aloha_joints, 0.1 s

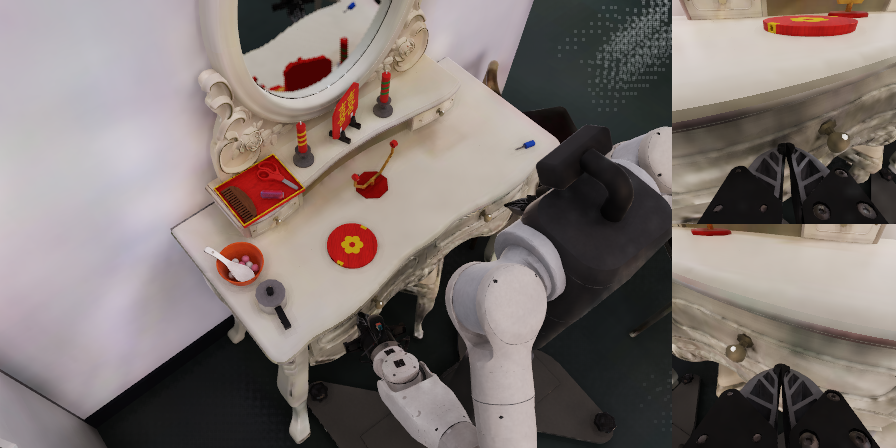R joints 29 41 -90 -109 32 -15 -2, 229 -280 73, 79 29 -54, 34 -94 0, 0. L joints -37 62 88 -110 -16 -4 -7, 248 233 61, 80 -29 -53, -34 -94 0, 0. Camera -124 614 1357, 41 -33 -85, -63 -77 0
[-0.641, 1.074, 1.540, -1.916, -0.276, -0.070, -0.127, 0.00, 0.506, 0.716, -1.569, -1.909, 0.550, -0.258, -0.036, 0.00]

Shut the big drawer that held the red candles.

[-0.654, 1.074, 1.545, -1.912, -0.276, -0.062, -0.127, 0.00, 0.506, 0.716, -1.569, -1.909, 0.550, -0.258, -0.036, 0.00]
